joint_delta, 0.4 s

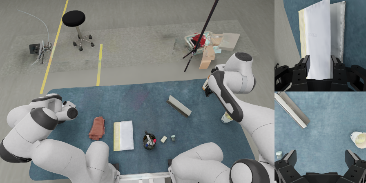R joints 18 -37 -40 -139 -24 108 -55, 351 -449 335, 0 0 -100, 2 -100 0, 81. L joints 73 26 -33 -135 132 147 -98, 430 612 55, 33 63 -71, -31 -63 -71, 35. Camera -108 28 1192, 52 -2 -85, -7 -100 -2

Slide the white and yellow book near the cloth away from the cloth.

R500500500500500500500501 L508464503493483532526499
